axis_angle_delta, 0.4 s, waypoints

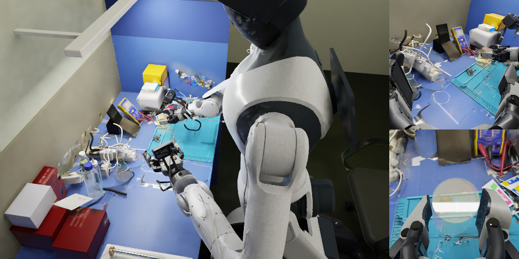R 419 -292 94, 90 1 -43, -4 -99 -12, 58. L 352 1 211, 66 -74 12, -75 -65 14, 104. Camera 98 730 959, 13 -74 -66, -99 -17 0

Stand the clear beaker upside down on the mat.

right position: -7.0 -1.0 -1.3; rotation: -0.77 -0.02 0.64 7.0; gripper: 1.7
left position: 0.0 0.0 0.0; gripper: 10.5
